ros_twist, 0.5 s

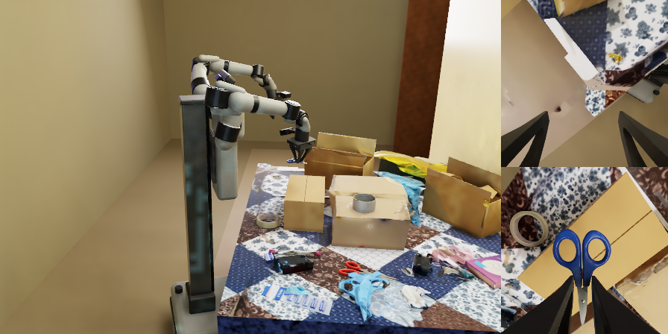R 281 -283 247, -3 14 -99, 91 42 3, 18. L 369 303 282, 18 -30 -94, -86 -51 -1, 70. Base. Camera -341 -1998 878, 22 91 -34, 97 -24 0

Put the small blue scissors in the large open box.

right_twist: {linear: {x: 0.216, y: 0.168, z: 0.011}, angular: {x: -0.08, y: -0.03, z: 0.36}}
right_gripper: {position: 0.000}
left_twist: {linear: {x: 0.000, y: 0.000, z: 0.000}, angular: {x: 0.00, y: 0.00, z: 0.00}}
left_gripper: {position: 0.070}
cmd_vel: {linear: {x: 0.000, y: 0.000}, angular: {z: 0.000}}
